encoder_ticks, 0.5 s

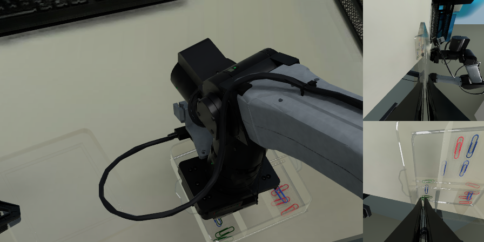R joints 33 103 66 -56 -10 9, 237 -44 46, -13 12 -98, 40 -90 -16, 7. L joints 37 99 44 -83 63 47, 201 195 118, 27 -91 -30, 16 -27 95, 8. Camera 2 -7 707, 48 1 -88, 2 -100 -1
2422,3216,2802,1411,1939,2146,7,2471,3175,2543,1109,2764,2583,8

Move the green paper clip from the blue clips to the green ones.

2434,3255,2783,1429,1939,2163,5,2471,3175,2543,1109,2764,2583,0
